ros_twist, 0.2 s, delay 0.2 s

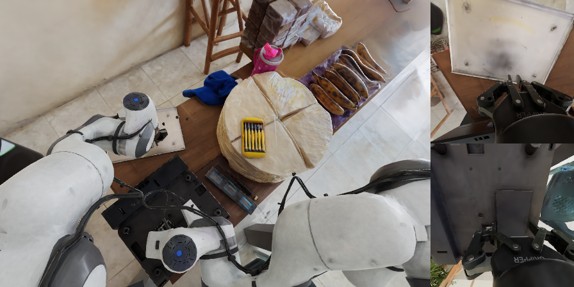R 169 121 94, 1 1 -100, -92 -40 -2, 88. L 557 127 57, 0 0 -100, 11 -99 0, 19. Camera 224 100 914, 28 -25 -93, -32 -93 15

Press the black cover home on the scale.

right_twist: {linear: {x: 0.013, y: -0.025, z: -0.001}, angular: {x: -0.01, y: -0.02, z: 0.01}}
right_gripper: {position: 0.048}
left_twist: {linear: {x: 0.000, y: 0.000, z: 0.000}, angular: {x: 0.00, y: 0.00, z: 0.00}}
left_gripper: {position: 0.020}
